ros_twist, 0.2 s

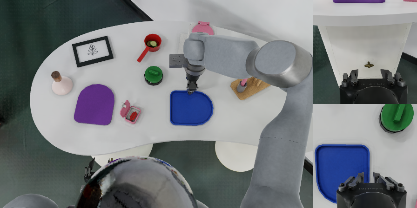R 538 -128 19, 0 0 -100, 100 2 0, 24. L 285 215 -140, 85 -2 -53, -2 -100 1, 60. Camera 2 -20 1143, 39 2 -92, 4 -100 0

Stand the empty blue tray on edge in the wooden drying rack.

right_twist: {linear: {x: 0.000, y: 0.001, z: -0.025}, angular: {x: 0.00, y: 0.00, z: 0.00}}
right_gripper: {position: 0.024}
left_twist: {linear: {x: 0.000, y: 0.000, z: 0.000}, angular: {x: 0.00, y: 0.00, z: 0.00}}
left_gripper: {position: 0.060}
